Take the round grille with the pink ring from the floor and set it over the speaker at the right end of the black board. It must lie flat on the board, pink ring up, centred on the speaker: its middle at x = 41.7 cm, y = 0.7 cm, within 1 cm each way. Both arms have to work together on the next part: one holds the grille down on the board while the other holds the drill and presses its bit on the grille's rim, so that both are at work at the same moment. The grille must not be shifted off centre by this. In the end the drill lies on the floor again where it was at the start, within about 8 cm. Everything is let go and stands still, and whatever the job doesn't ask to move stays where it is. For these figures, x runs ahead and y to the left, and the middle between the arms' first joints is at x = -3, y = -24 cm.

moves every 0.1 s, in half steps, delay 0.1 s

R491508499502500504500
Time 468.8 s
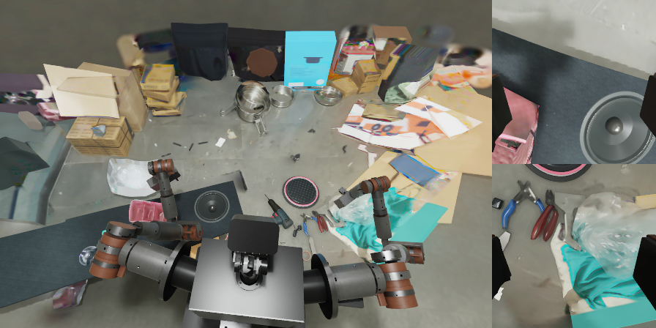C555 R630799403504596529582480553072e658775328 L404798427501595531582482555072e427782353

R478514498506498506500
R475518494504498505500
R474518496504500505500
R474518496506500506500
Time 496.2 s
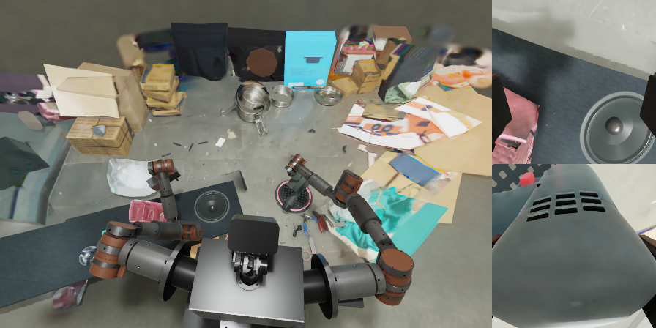C555 R593832447547585525564448557062e605741374 L404798427501595531582482555072e427782353

R483500489497490501490
R482500491497490501490
R484500492497492501490
R486500491497492501490
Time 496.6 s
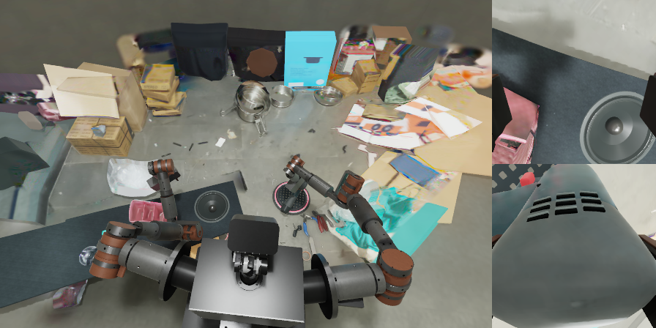C555 R589831445545585527560449561062e608741374 L404798427501595531582482555072e427782353

R490500494499494502490
R490500494499494502490
R491500492498494499490
R491502492498494499490
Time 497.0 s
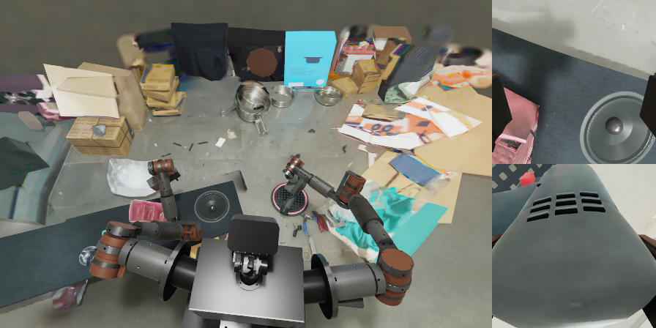C555 R587831444543586528558450564062e609742374 L404798427501595531582482555072e427782353

R490502494
R492500495497496501490
R493500496497494501490
R493500496
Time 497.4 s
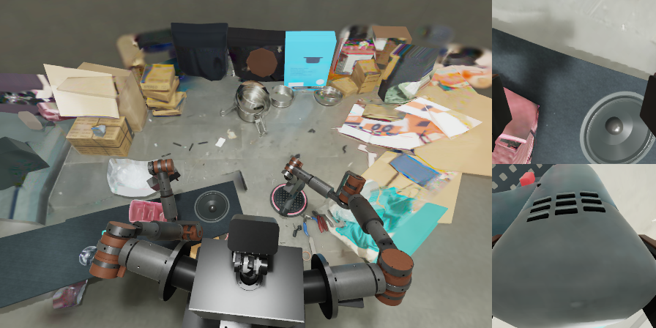C555 R585831443542586529557450566062e609742374 L404798427501595531582482555072e427782353

R494502494
R496502495500496500490
R495500497
R495500497498496499490
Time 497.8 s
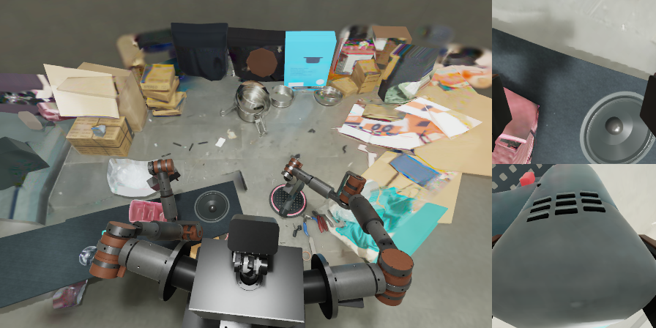C555 R584831442541586530555450567062e610742374 L404798427501595531582482555072e427782353

R495502497
R495502497
R496500495497496501490
R496500495
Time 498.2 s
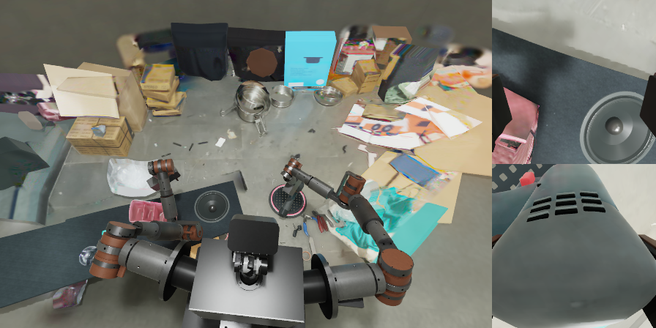C555 R583831442541586530555450568062e610742374 L404798427501595531582482555072e427782353

R495502497
R495502497500496500490
R496500495
R496500495498496499490
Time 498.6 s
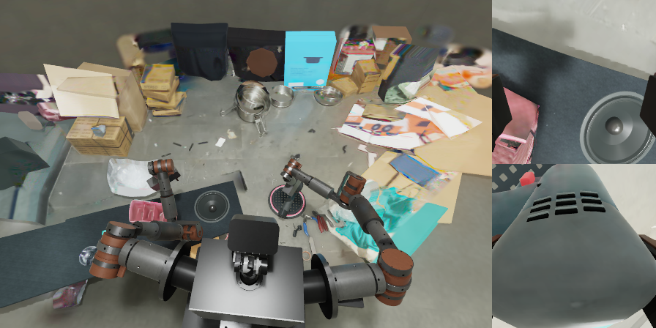C555 R583831441540586530554451569062e610742374 L404798427501595531582482555072e427782353

R495502497
hold
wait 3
R507494507499500502490
R514488516499504502490
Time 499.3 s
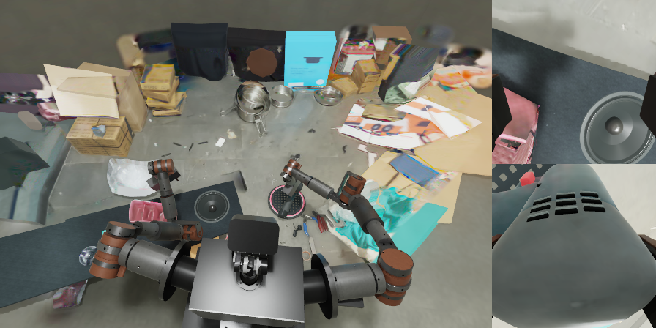C555 R582830441540587530553452570062e610742374 L404798427501595531582482555072e427782353

R510492514
R511496505500510500490
R517496499500518500490
R511500490502518501490
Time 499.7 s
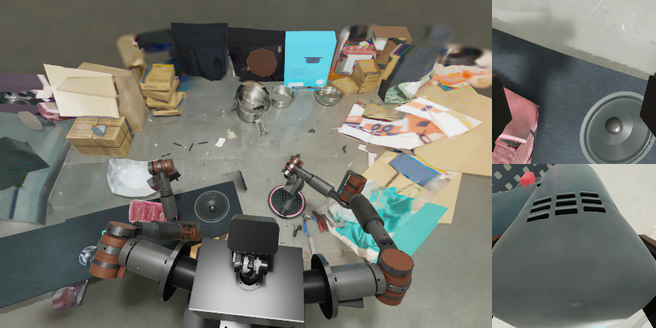C555 R584829442541587527556453568062e610741374 L404798427501595531582482555072e427782353

R503506483502516501490
R494508480500510500490
R487506480
R488504485502504501490
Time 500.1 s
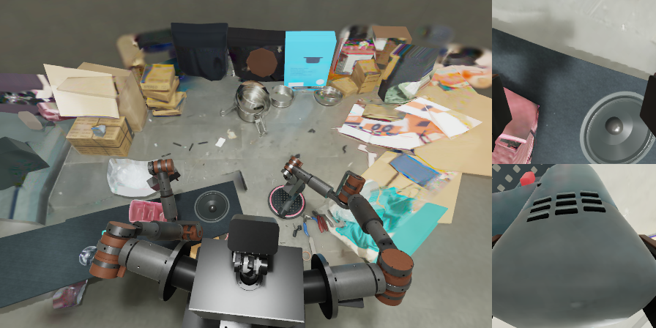C555 R585830439543587523562452562062e609742374 L404798427501595531582482555072e427782353

R486502484
R482502479
R482502479
R486500482497500501490
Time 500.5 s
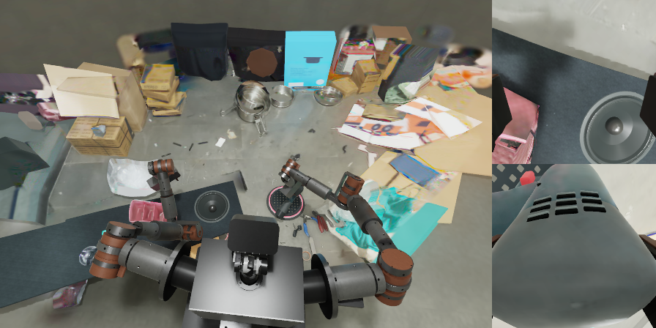C555 R582831435544587524563452560062e608743373 L404798427501595531582482555072e427782353

R483500482
R481500481
R481500478
R482500479499500502490
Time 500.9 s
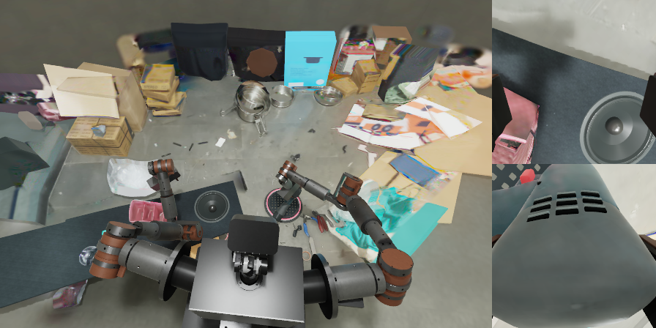C555 R578830431543587523564453561062e607744373 L404798427501595531582482555072e427782353

R486500484
R485500486
R485500483
R483500482499500502490
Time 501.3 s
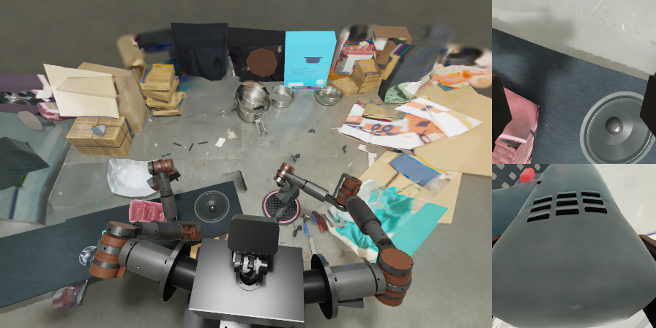C555 R575830427543588522564453561062e607745372 L404798427501595531582482555072e427782353

R486498484
R488498485
R489500488
R491500492
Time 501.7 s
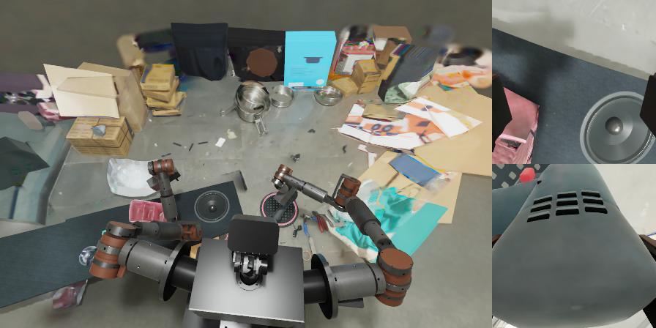C555 R571830424542588522564454562062e606745372 L404798427501595531582482555072e427782353

R491500492499502502490
R492500490e499512494
R492500490e499512494
R493500493
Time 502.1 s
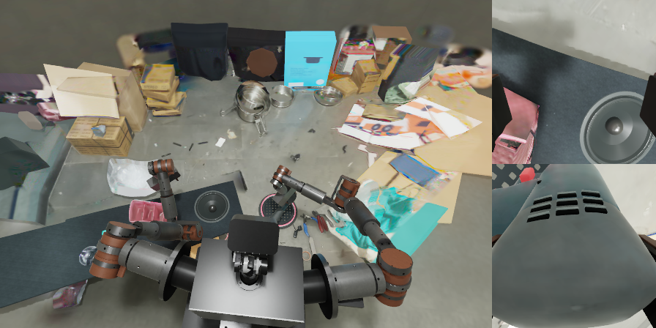C555 R570830422542588521564455562062e605746371 L404798427501595531582482555072e427782353

R494500494
R494500494
R494500494
R494500494
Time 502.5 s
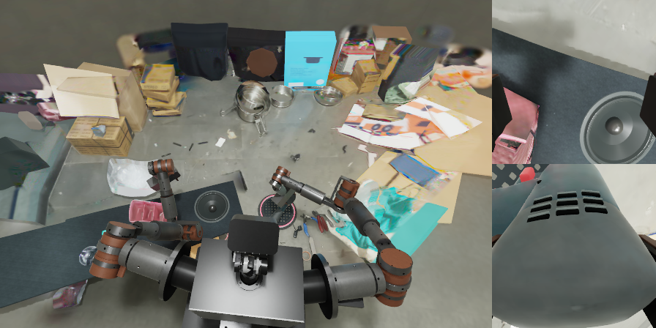C555 R568830421542589521565455562062e605747371 L404798427501595531582482555072e427782353

R496500495499500502490
R496500495
R498500496
R497500498
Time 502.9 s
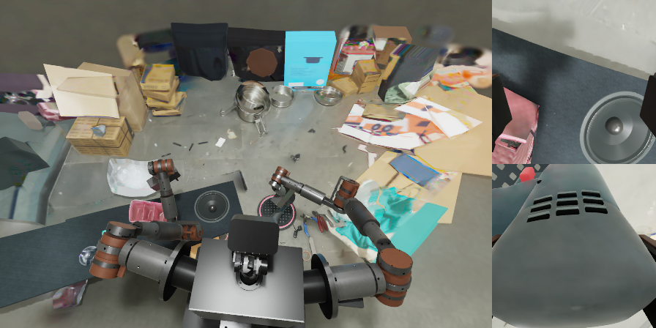C555 R568830420541589520565456562062e605747371 L404798427501595531582482555072e427782353

R497500498
R496500495
R496500495
R498500496
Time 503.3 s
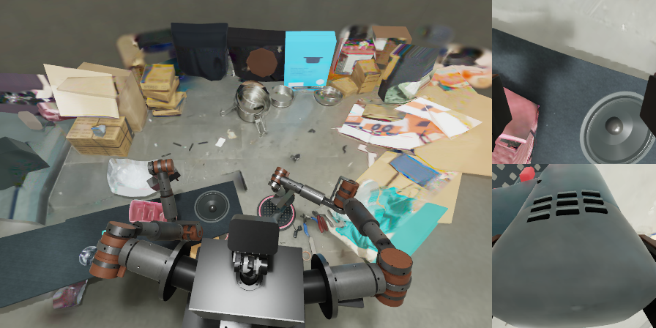C555 R567830419541589520565456562062e605747371 L404798427501595531582482555072e427782353

R498500496
R497500498
R497500498
R496500495
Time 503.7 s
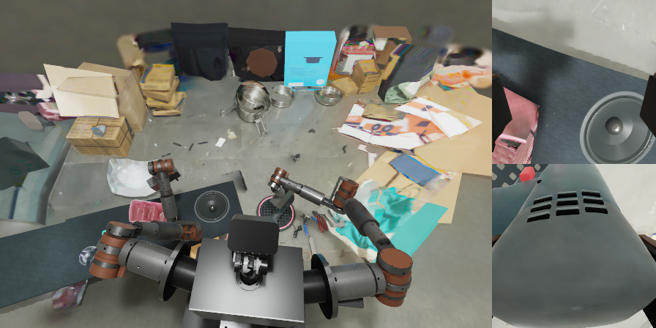C555 R566830418541589520565456562062e604748371 L404798427501595531582482555072e427782353

R497500498
hold
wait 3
R497500489
R496500481
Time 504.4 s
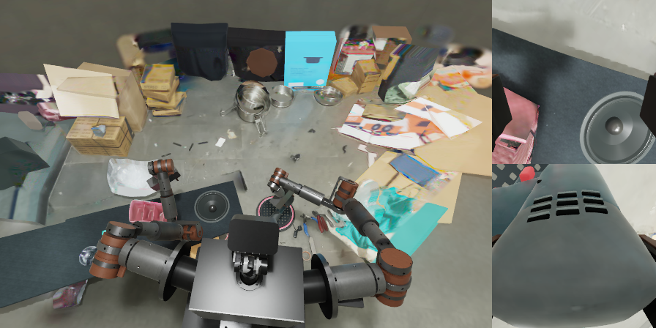C555 R565830417541589520565456562062e604748370 L404798427501595531582482555072e427782353

R494500480
R495500482
R497500486
R497500486
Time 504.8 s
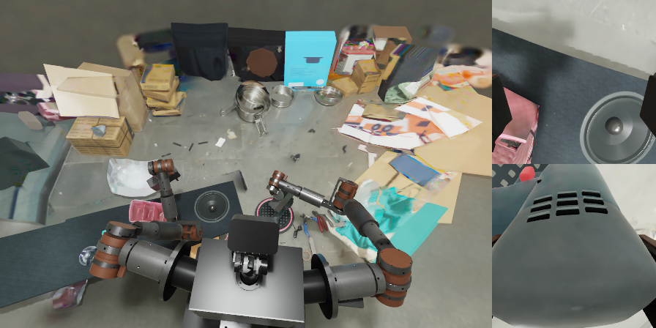C555 R564830413541589520565456562062e605749370 L404798427501595531582482555072e427782353

R496500488
R496500488
R497500489
R496502491
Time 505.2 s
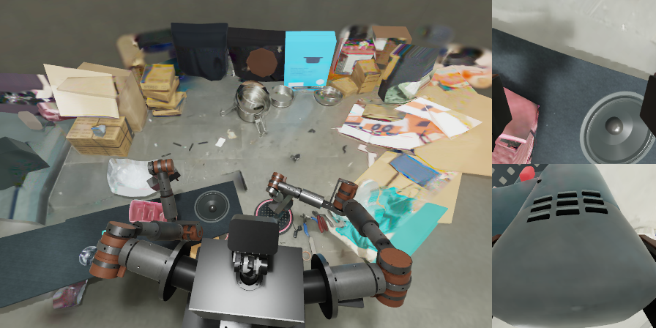C555 R563830411541589520565456562062e605750369 L404798427501595531582482555072e427782353

R500502493
R500500493
R497500493
R499500494
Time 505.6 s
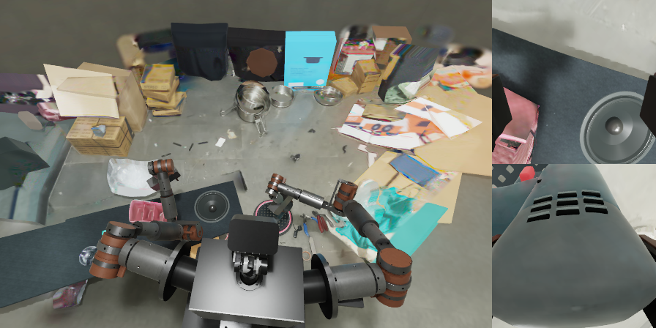C555 R563830409541589520565456562062e605750369 L404798427501595531582482555072e427782353

R499500494
R499500494
R499500494
R498500496
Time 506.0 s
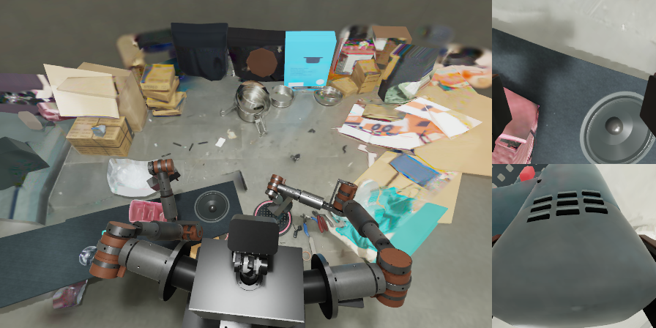C555 R563830408541589520565456562062e605750369 L404798427501595531582482555072e427782353

R499500497
R500500496
R499500494
R499500494
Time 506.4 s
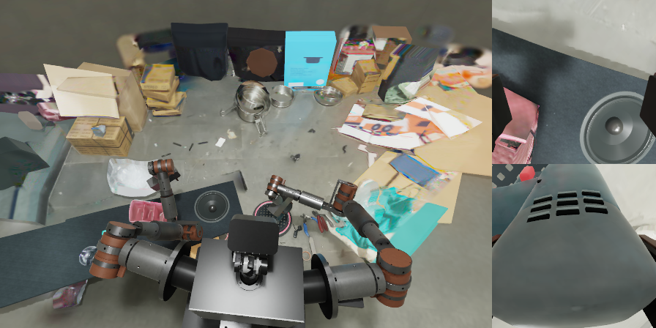C555 R562830407541589520565456562062e605751369 L404798427501595531582482555072e427782353

hold
R499500497
R499500494
R499500494
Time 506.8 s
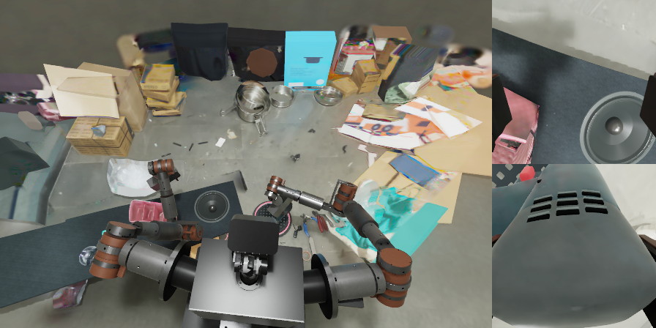C555 R562830406541589520565456562062e605751369 L404798427501595531582482555072e427782353

hold
hold
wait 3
R506492506
R511484512
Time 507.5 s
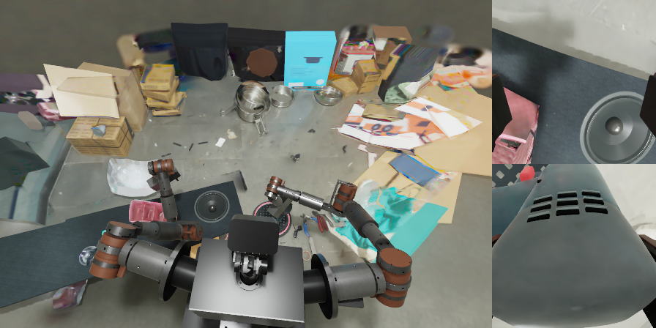C555 R562830405541589520565456563062e605751369 L404798427501595531582482555072e427782353

R515480514
R513482513
R511482512
R513480513499502502490
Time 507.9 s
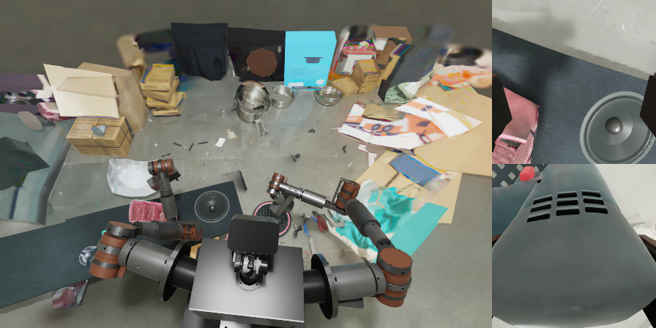C555 R564826407540589520565457563062e608749370 L404798427501595531582482555072e427782353

R514478516501504503490
R514478516
R511484512
R513490513502506501490
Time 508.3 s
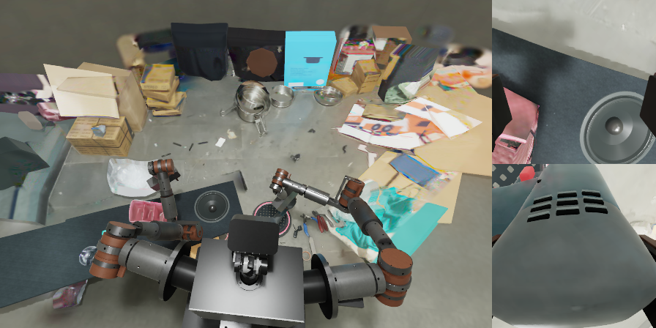C555 R567822410540590519566458562062e611746372 L404798427501595531582482555072e427782353

R515492517502510504490
R519492519503512507490
R521492520503512507490
R513496513501506503490
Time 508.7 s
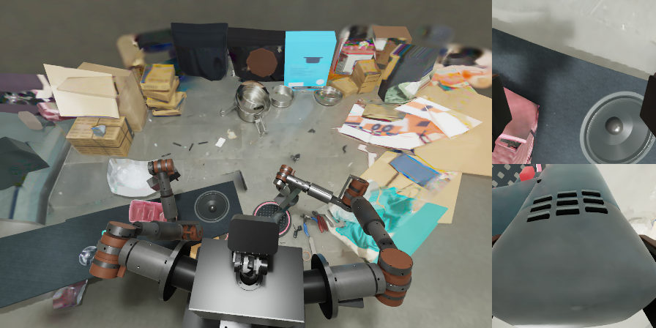C555 R570820413538591518571459557062e614745372 L404798427501595531582482555072e427782353

R511498512503508502490
R517498518504512505490
R519498519503512507490
R522498518503514507490
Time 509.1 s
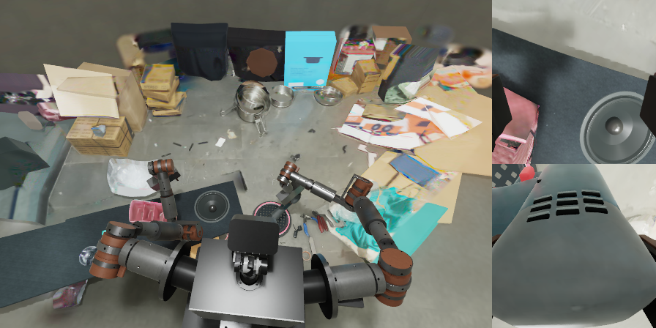C555 R573819417536592517576460551062e617745372 L404798427501595531582482555072e427782353

R513500513502510504490
R513502513502510504490
R517502518502512504490
R521504520503514507490
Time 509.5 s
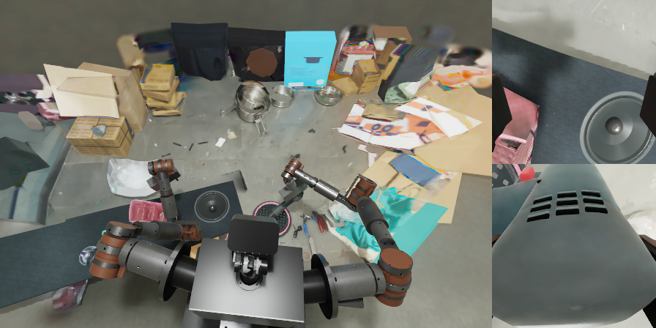C555 R577820421534593515582462542062e620745372 L404798427501595531582482555072e427782353

R521504520503514507490e515510495
R516502515502512504490
R515504514502512504490
R518504516503514507490
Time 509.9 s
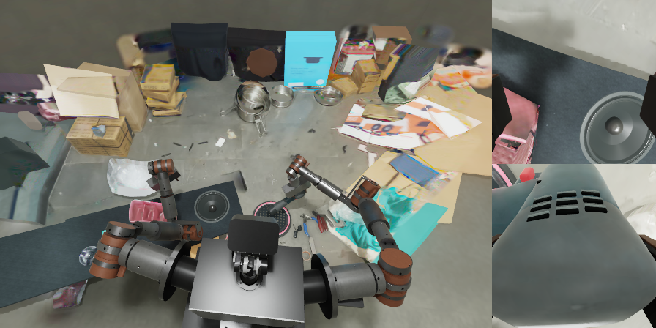C555 R581820424532594514587465535062e622746371 L404798427501595531582482555072e427782353

R519504519505514508490
R521504520503514507490
R516502515502512504490
R516502515504512505490
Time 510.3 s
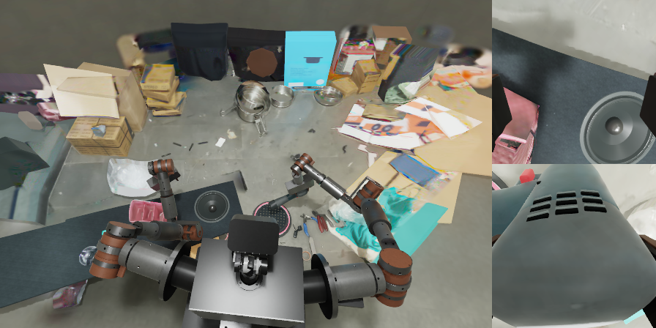C555 R585821428529595513592468524062e625746371 L404798427501595531582482555072e427782353

R518504516503512507490
R522504518503514507490
R521504520503514507490
R514504516502512504490
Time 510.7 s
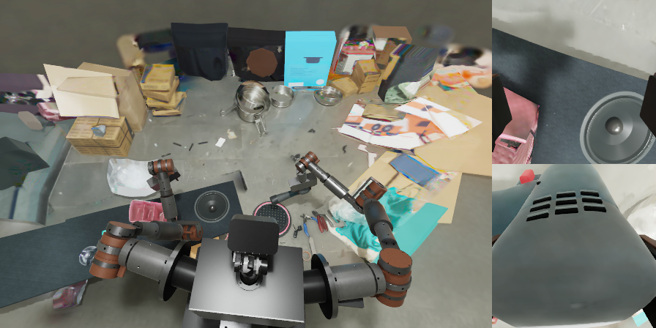C555 R588822431526596513595472516062e627746371 L404798427501595531582482555072e427782353

R515502514502512504490
R517502518503514507490
R521504520503514507490
R521504520503514507490
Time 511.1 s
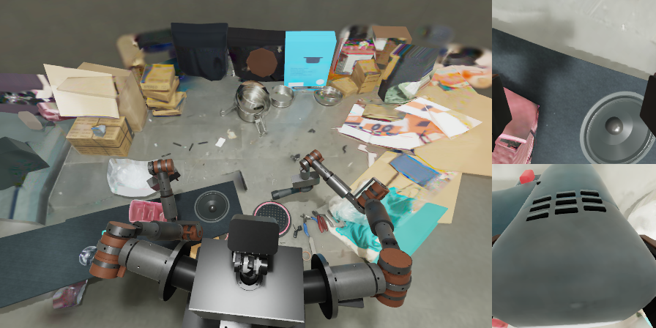C555 R592823435524596513597475506062e628746370 L404798427501595531582482555072e427782353

R515502514504512505490
R515502514502512504490
R517504518503514507490
R518502521503514507490
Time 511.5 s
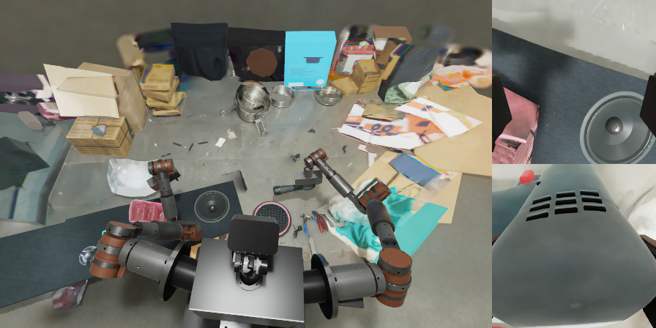C555 R596823439520597513598480495062e630746370 L404798427501595531582482555072e427782353

R521504520503514507490
R516502515504512505490
R516502515502512504490
R517504518503512507490
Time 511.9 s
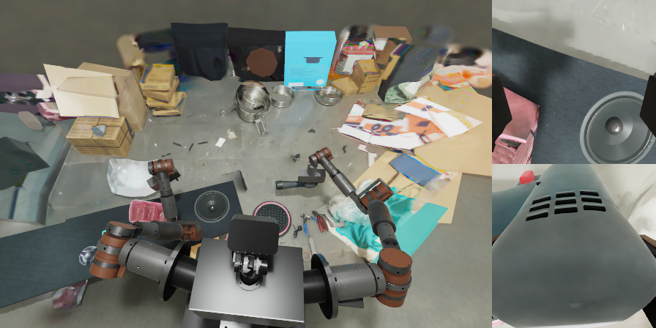C555 R599824443518597513598484487062e631745370 L404798427501595531582482555072e427782353

R519504519503514507490
R521504520503516507490
R514502516504512505490
R515502514502510504490
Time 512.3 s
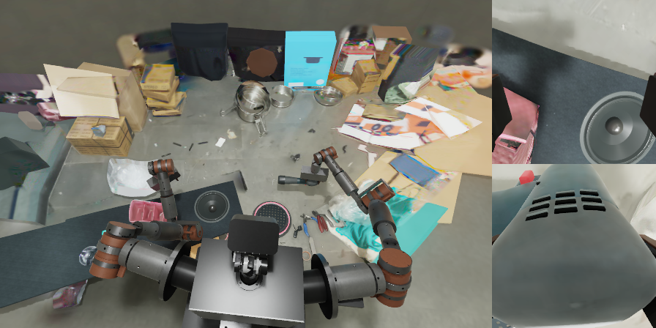C555 R603825447515598514597488477062e631745370 L404798427501595531582482555072e427782353

R518506516501514506490
R519508519503516507490
R515506517503512507490e498508496
R513510513504512505490
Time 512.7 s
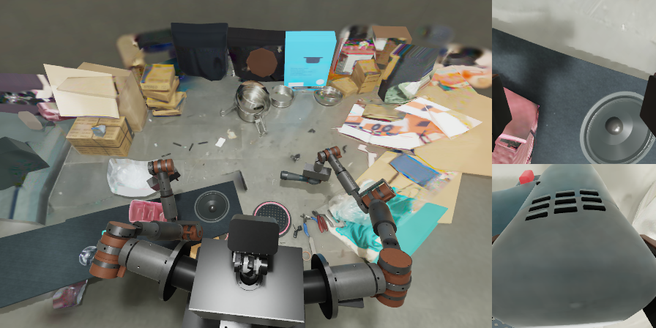C555 R607826450512598514594493468062e631745370 L404798427501595531582482555072e427782353

R513518513503514507490
R512518510501510506490
R506520502503508502490
R502524497506506502490
